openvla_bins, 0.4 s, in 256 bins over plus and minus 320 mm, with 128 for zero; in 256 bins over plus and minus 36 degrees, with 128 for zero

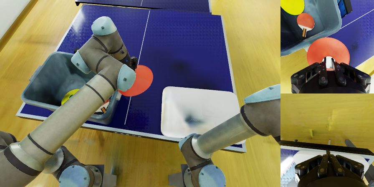R 699 147 989, -34 32 88, -12 92 -38, 1. L -41 -87 773, 28 44 85, 61 -77 20, 21. Camera 979, -1 -50 -87

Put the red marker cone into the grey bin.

128 128 128 128 128 128 0 46 124 150 128 70 79 179
